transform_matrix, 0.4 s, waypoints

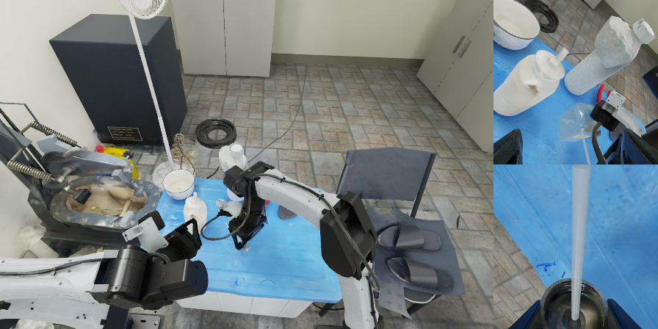R 219 0 100, -29 18 -94, 76 -55 -34, 39. L 175 144 235, 93 -5 -37, 21 -76 62, 63. Camera -126 -17 791, 69 2 -72, 5 -100 2
right matrix: 0.579 0.764 -0.286 0.219 0.815 -0.551 0.178 0.000 -0.021 -0.336 -0.942 0.100; gripper: 0.039
left matrix: 0.313 0.205 0.927 0.175 0.649 -0.759 -0.051 0.144 0.693 0.618 -0.371 0.235; gripper: 0.063

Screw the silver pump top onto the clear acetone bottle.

right matrix: 0.896 0.340 -0.286 0.268 0.431 -0.820 0.376 -0.058 -0.107 -0.460 -0.882 0.125; gripper: 0.000
left matrix: 0.107 0.087 0.990 0.200 0.781 -0.623 -0.030 0.032 0.615 0.777 -0.135 0.194; gripper: 0.062
